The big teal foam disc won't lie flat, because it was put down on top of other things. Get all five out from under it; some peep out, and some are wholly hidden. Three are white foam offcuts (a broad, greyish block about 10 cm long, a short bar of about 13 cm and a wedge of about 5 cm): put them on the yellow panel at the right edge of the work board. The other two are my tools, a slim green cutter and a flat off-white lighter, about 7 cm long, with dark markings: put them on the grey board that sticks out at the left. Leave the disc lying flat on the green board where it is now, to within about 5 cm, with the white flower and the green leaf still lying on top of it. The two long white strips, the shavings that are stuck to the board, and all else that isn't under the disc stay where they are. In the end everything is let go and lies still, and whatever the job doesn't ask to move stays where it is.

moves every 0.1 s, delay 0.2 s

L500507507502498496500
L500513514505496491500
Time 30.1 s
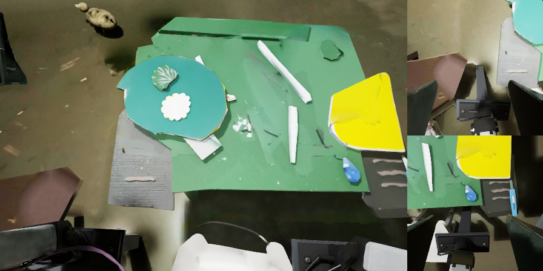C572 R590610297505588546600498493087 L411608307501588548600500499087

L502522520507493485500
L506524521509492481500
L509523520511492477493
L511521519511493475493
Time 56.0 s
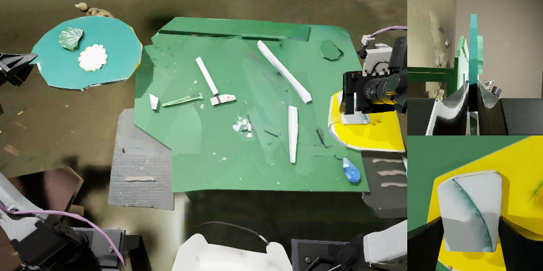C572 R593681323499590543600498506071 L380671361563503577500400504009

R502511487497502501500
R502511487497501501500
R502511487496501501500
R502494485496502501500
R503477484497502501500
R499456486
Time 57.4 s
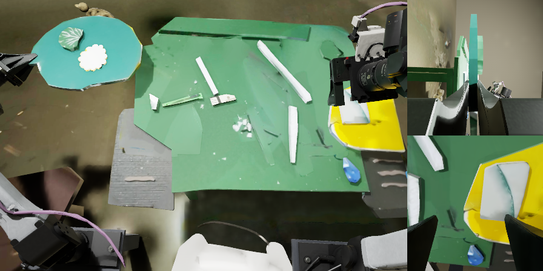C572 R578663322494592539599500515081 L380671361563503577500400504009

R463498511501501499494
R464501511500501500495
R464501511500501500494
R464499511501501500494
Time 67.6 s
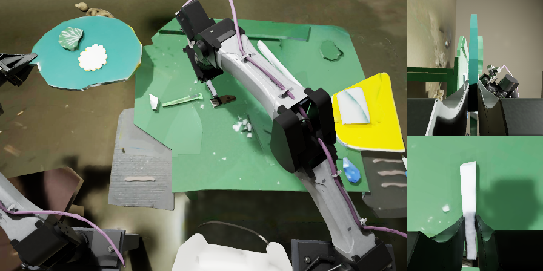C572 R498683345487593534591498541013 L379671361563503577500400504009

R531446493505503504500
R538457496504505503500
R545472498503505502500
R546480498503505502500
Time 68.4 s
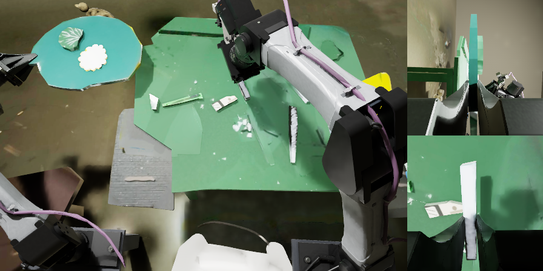C572 R521669338490593536594497533013 L379671361563503577500400504009

R545483498504504502500
R544484498503504502500
R544485498503504502500
R544485498503504502500
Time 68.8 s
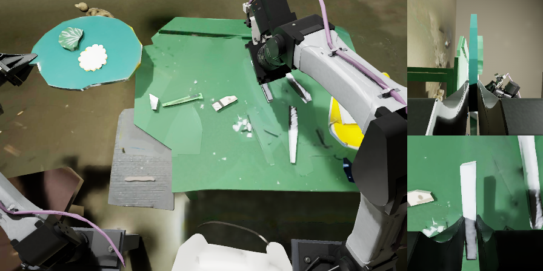C572 R536669336492592537596497527013 L379671361563503577500400504009

R544485497503503502500
R543485498504503502500
R543486498504503502500
R544487497504503502500
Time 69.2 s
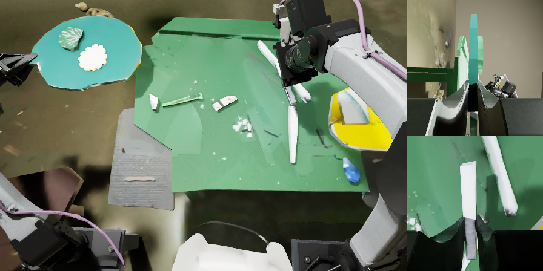C572 R551669335494592538598498522013 L379671361563503577500400504009

R544487497503503502500
R543487498503503502500
R543487498504503502500
R542488497504503501500
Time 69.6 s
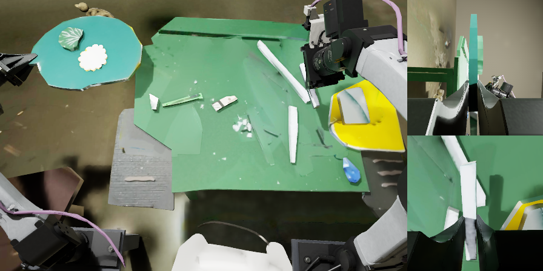C572 R565669333496593538599498516013 L379671361563503577500400504009

R543487497504503501500
R543487497504503501500
R543488498504503501500
R543488497504503501500
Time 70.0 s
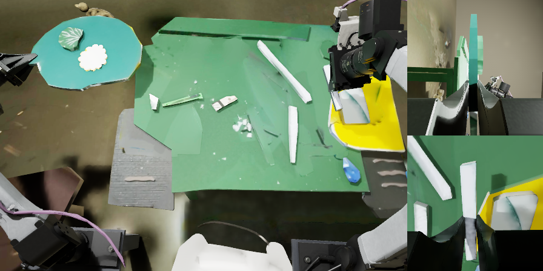C572 R580669331498593538599498510013 L379671361563503577500400504009

R543488497504503501500
R543489497504503501500
R543494497504503501500
R542499498504503501500
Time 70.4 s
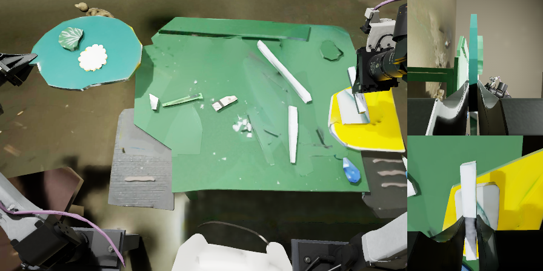C572 R594669329500592538600499504013 L379671361563503577500400504009

R540504498503503501500
R525505498
R515515498
R509521500
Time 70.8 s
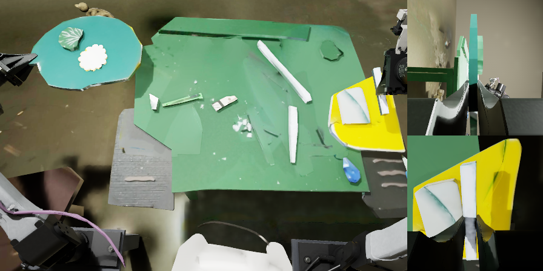C572 R608669328503591541600498499013 L379671361563503577500400504009

R509525498
R509524496
R507519497
R506514498
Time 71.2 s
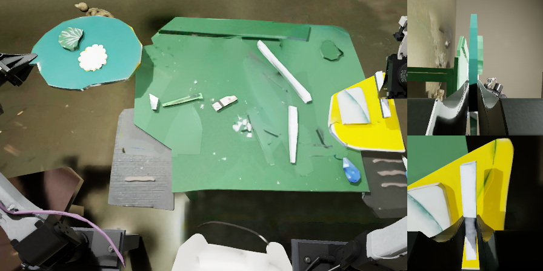C572 R610675328502591542600498500013 L379671361563503577500400504009

R504512498
R503512498
R502512498
R502512498
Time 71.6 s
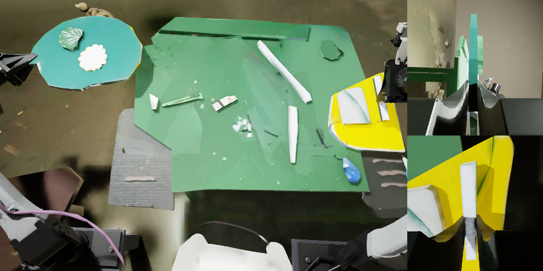C572 R611679328502591542600498500013 L379671361563503577500400504009

R502510499
R502508499
R502507499
R502507499
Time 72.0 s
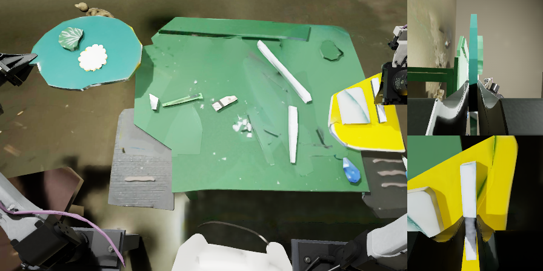C572 R611681328502591542600498500013 L379671361563503577500400504009

R502507498
R502507498
R502507498
R502507497
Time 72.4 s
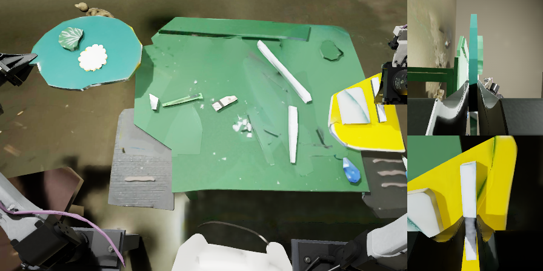C572 R611681328502591542600498500013 L379671361563503577500400504009

R502507497
R502507497
R502507498
R502507498
R502507497
R502507498
R502507498
R502507497
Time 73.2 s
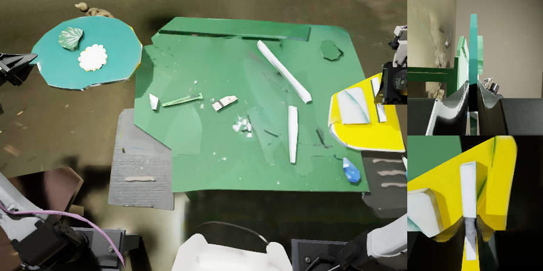C572 R611681328501590543600499500013 L379671361563503577500400504009

R502507498
R502507497
R502507497
R502507497
R502507498
R502506497
R502506498
R502506498
R502506498499501501514
R502506498499501501512
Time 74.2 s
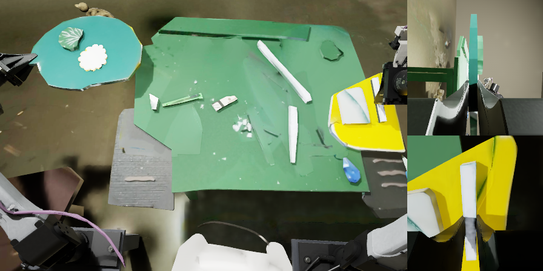C572 R611681328501590543600499500013 L379671361563503577500400504009

R502507497498501500508
R504507496
R504507496
R504507496
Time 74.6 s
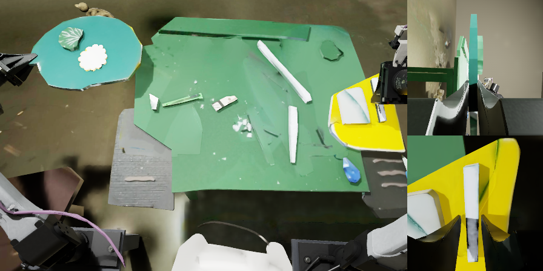C572 R610681329499590544600500501025 L379671361563503577500400504009

R504490494498502499513
R504474493498502499513
R500454492498502498508
R498435498502502497500
R491430512509494495500
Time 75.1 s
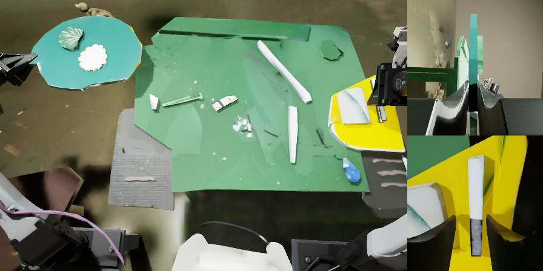C572 R608681323496594535600504501037 L379671361563503577500400504009

R483435520512487495500
R469454517510481496500
R458468515508476498500
R453474514507475499500
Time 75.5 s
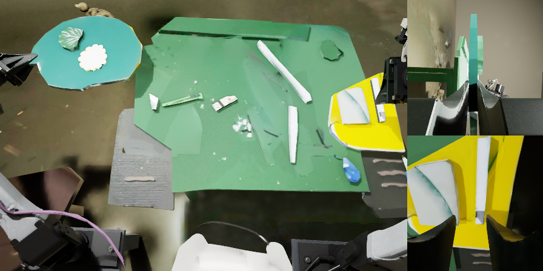C572 R605668323496593535600501508037 L379671361563503577500400504009

R452475512507475500500
R451476511508475500500
R451477511508476500500
R450478509507476501505
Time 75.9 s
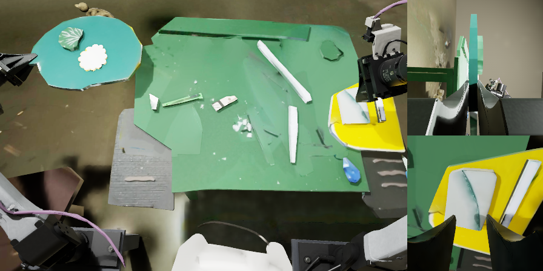C572 R591668325487593533595501533037 L379671361563503577500400504009

R450480507506476501505
R450480507506476501500
R449481509506475502500
R449482511506475502500
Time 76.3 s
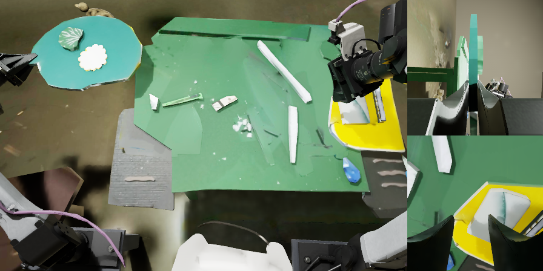C572 R576668326479593530584501554042 L379671361563503577500400504009

R449483513506476502500
R449486512505476502500
R449488510504476502500
R449488511504476503500
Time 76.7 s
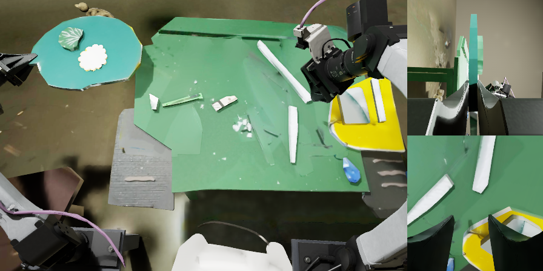C572 R562667327472593524568501573042 L379671361563503577500400504009

R448487511504476503500
R447487510505475503505
R447487510505475503505
R447487509504475504500
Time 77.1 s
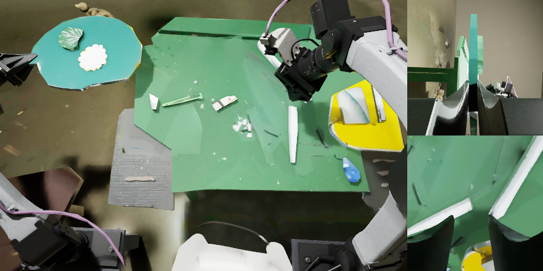C572 R548668328467593516549502587044 L379671361563503577500400504009

R447488509504476504500
R447489509504477504500
R446489508504478504500
R446492507504478504500
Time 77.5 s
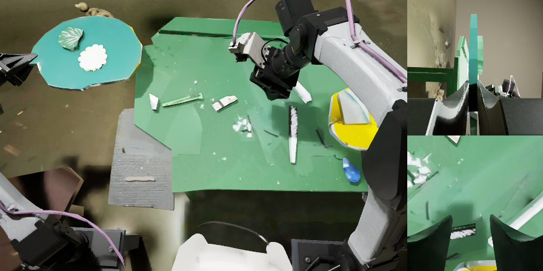C572 R534669330464593507526503596046 L379671361563503577500400504009

R448494506504478504500
R462492504503484504500
R467494503503484504500
R470494504503484504500
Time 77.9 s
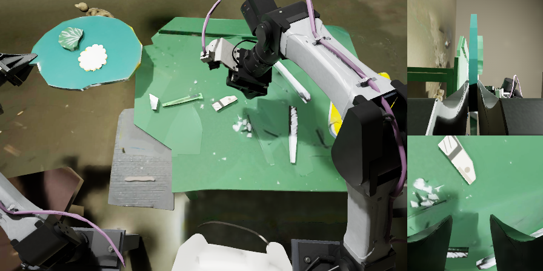C572 R521672331463593499506503600046 L379671361563503577500400504009

R471494504503485504500
R473497501503487504500
R476497501503489505500
R478496501503490505500
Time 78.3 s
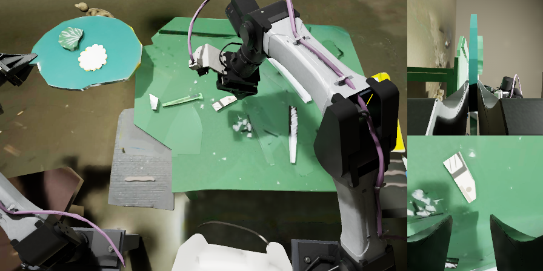C572 R516675332464593494493503600046 L379671361563503577500400504009

R479494502503491505500
R481492502503493504500
R482492501502494504500
R483493501502494504500
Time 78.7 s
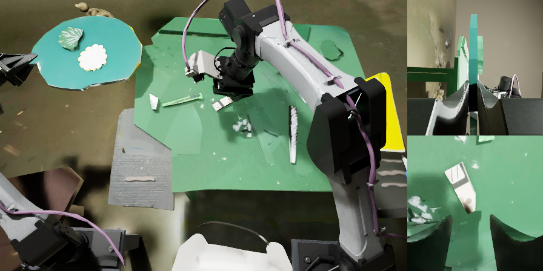C572 R513677332463593492486503599046 L379671361563503577500400504009

R483495500502493504500
R484493499502494504500
R484491500502495504500
R485490500502496504500
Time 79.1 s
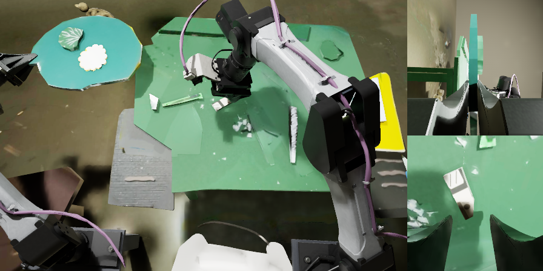C572 R512679332464593491482503598046 L379671361563503577500400504009

R486490500501497504500
R486489500501497504500
R486488500502498504500
R487488500502498504500
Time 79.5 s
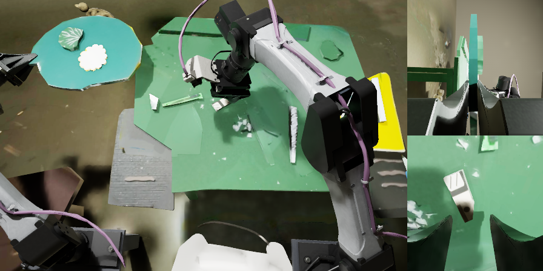C572 R512680332464593490481503598046 L379671361563503577500400504009

R487488500502498504500
R487488500502498504500
R487488500502498504500
R487488500502498504500
R487488500502498504500
R488488500502498504500
R491489502502499503500
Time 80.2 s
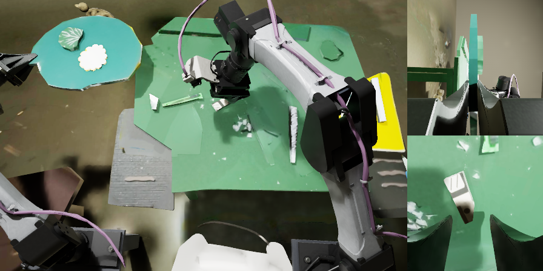C572 R511680331463592490480503598046 L379671361563503577500400504009

R496491502
R498492503
R498493502
R499493502
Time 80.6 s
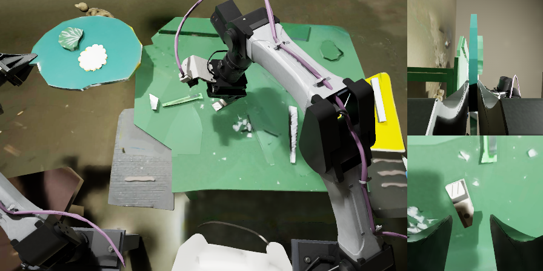C572 R509679331462592490479502598046 L379671361563503577500400504009

R499493502
R499494501
R499494502
R499494501
R499494501
R499494501
R499494501
R499494501
R499494501
R499494501
R500489499501495501500
R501485497501489501500
R501486497502484501500
R501492498502481501500
R502502498501482501500
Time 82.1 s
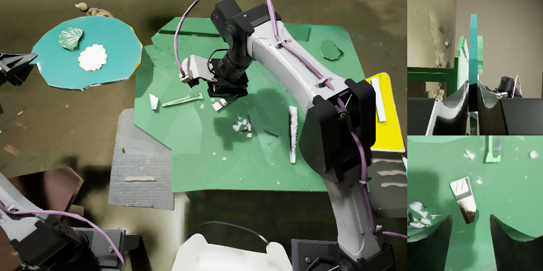C572 R509675330462592487471502596046 L379671361563503577500400504009

R501510498500483501500
R502517497499486500500
R503518498499489499500
R503514498499493499500
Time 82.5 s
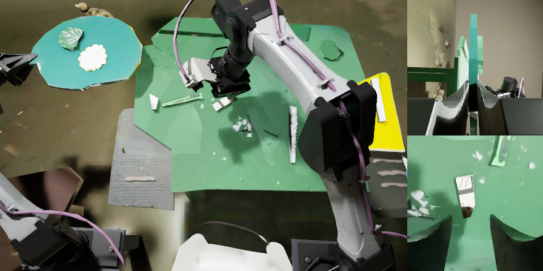C572 R509673330463591483455499589046 L379671361563503577500400504009

R503512498498496499500
R503512497497498498500
R503512497497499498500
R503511497497499498500
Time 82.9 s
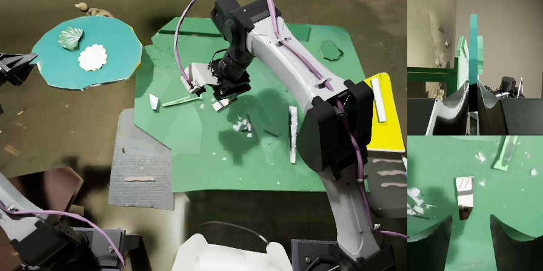C572 R509674330463591482450497587046 L379671361563503577500400504009

R503509498497499498500
R503509498497500498500
R503509498
R503509498
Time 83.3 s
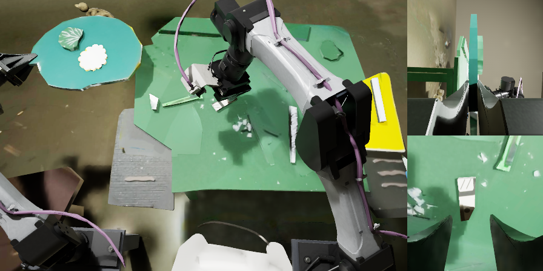C572 R509675330464591481449498586046 L379671361563503577500400504009

R503509498
R503509497
R503509498
R503509498
R503509498
R503509498
R503509498
R503509498
R503509498
R503509498
R503509498
R503509498
R503509498
R503509498
R503509497
R503509498
R503509498
R503509498
R503512497
R502515496
R503518493497500498500
R504519491496501498500
R504516490496501498500
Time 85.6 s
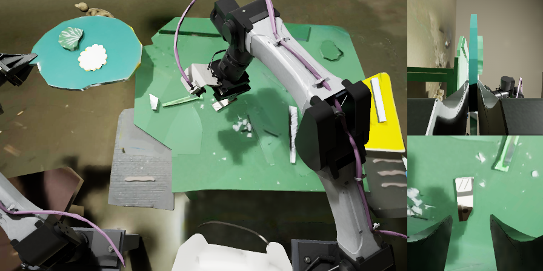C572 R509676331463591482449497586046 L379671361563503577500400504009

R502512492497501498500
R501511492
R500511492
R501512491497501498500
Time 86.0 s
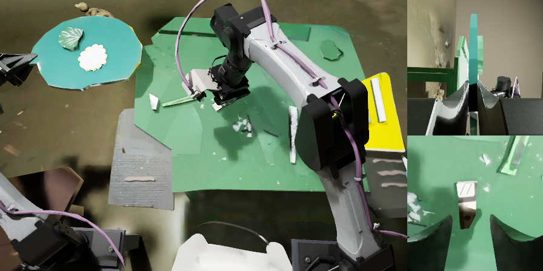C572 R509680330464591481449498586046 L379671361563503577500400504009

R502511492497501498500
R502510493497501498500
R503512493497502498500
R504514492497502498500
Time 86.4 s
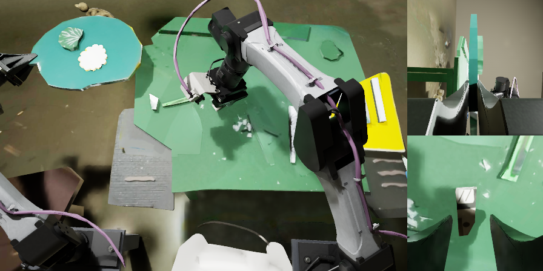C572 R508682329464591481449498586046 L379671361563503577500400504009

R505513491497502498500
R505511491497502498500
R505510492497501498500
R500500500500500500500
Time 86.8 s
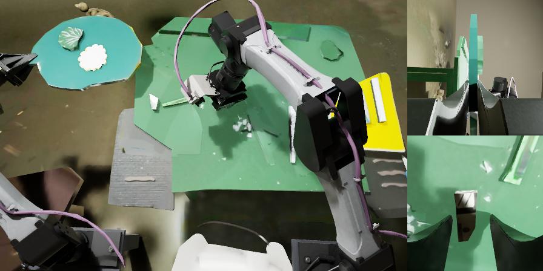C572 R508685329464591481449498586046 L379671361563503577500400504009

hold
hold
hold
R500500500500500500463
R500500500500500500463
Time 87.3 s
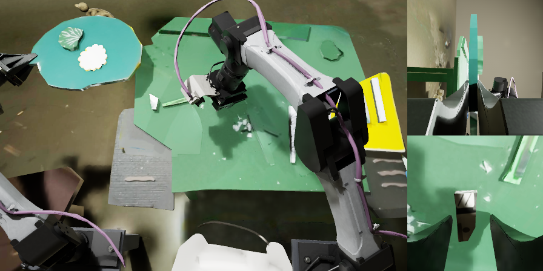C572 R508685329464591481449498586046 L379671361563503577500400504009

R500500500500500500479
R500500500500500500488
R500500500500500500488
R500500500500500500488
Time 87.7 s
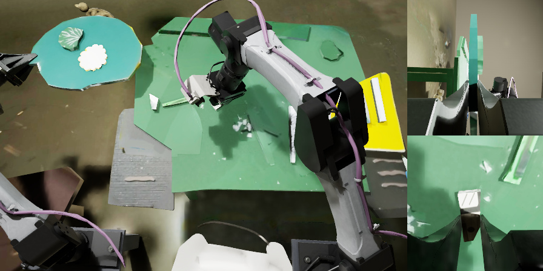C572 R508685329464591481449497586022 L379671361563503577500400504009

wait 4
R501484499500500500507
R501467497
R494453494
R487445491503501502500
R477452485503507502500
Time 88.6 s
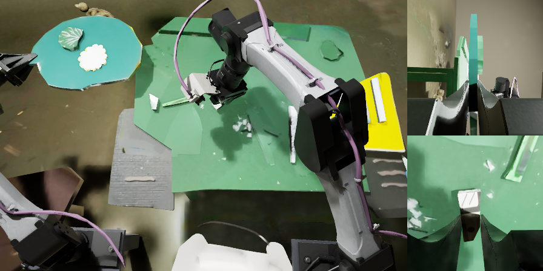C572 R508679328465591479449500586023 L379671361563503577500400504009

R471459480503515502500
R469473476502519501500
R471486470499521499500
R475497467496522497500
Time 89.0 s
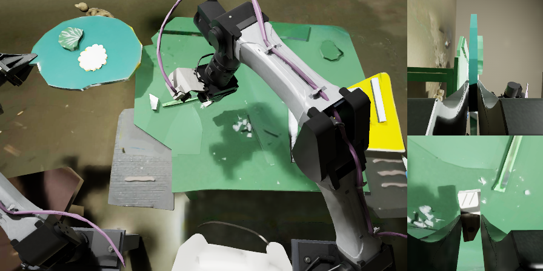C572 R497667323460591486454493589023 L379671361563503577500400504009

R477502468495522496500
R478501470496523496500
R478498472498523496500
R477496472499523496500
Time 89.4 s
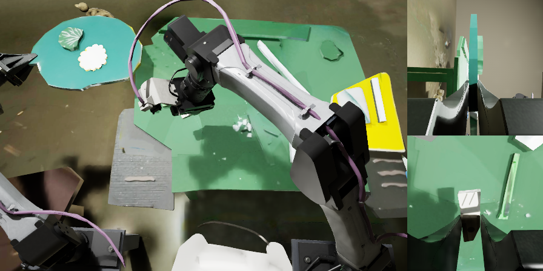C572 R485669313458590491469496595023 L379671361563503577500400504009

R477496473499523497500
R477498474499523497500
R478498475499523497500
R477499476500523497500
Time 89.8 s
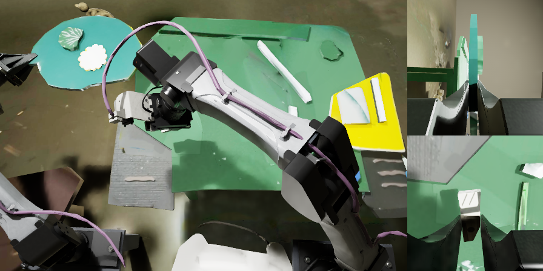C572 R473669304458591497485496599023 L379671361563503577500400504009

R475500477500523497500
R473502479500523498500
R470505482501524498500
R471512483501524497500
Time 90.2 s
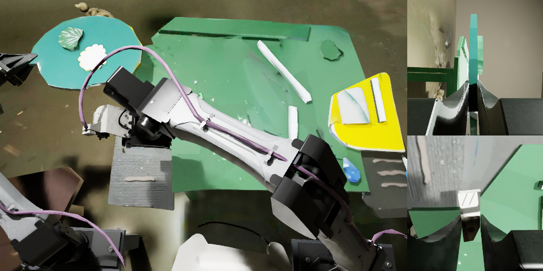C572 R463668293458591503501497600023 L379671361563503577500400504009

R473523484500523497500
R476530486500523497500
R478532489501522497500
R485538496502517497500
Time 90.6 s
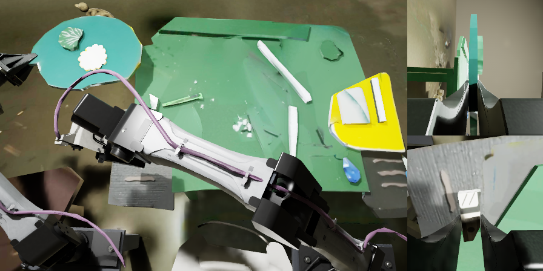C572 R452672285460591509518498598023 L379671361563503577500400504009

R490542500502512498500
R497541504502509497500
R506541504501507495500
R510541502500505494500
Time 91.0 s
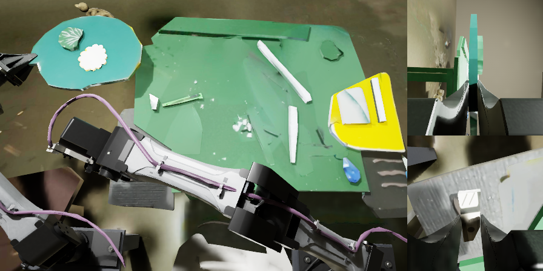C572 R444680283458590514528498596023 L379671361563503577500400504009

R511534501500504494500
R511527501500504494500
R510521502501504494500
R509519502501503495500
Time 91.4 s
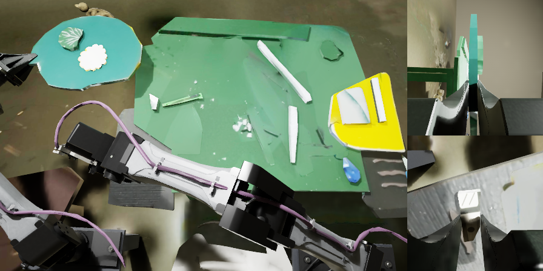C572 R445686283460590514529498596023 L379671361563503577500400504009

R509519502501503495514
R509518502501503495510
R510518502501503495505
R509518502501503495500
